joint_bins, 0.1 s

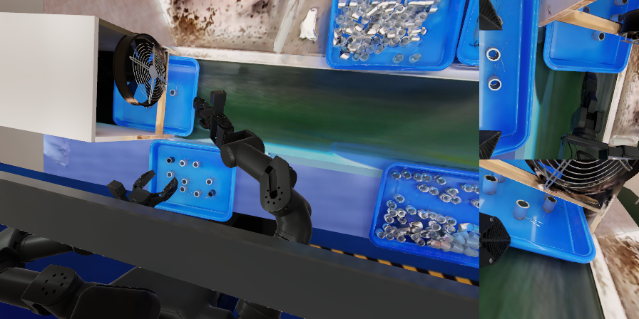R joints 112 -160 -66 -77 -134 -14 -4, 526 102 28, 49 67 -56, 18 -70 -69, 0. L joints -34 90 -86 -158 89 -3 52, 264 158 165, 58 -27 -77, -10 -96 26, 108. Camera 453 -329 977, -15 26 -95, 2 -96 -27

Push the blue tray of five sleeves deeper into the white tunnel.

129 123 127 133 127 128 127 0 128 128 128 128 128 128 128 255
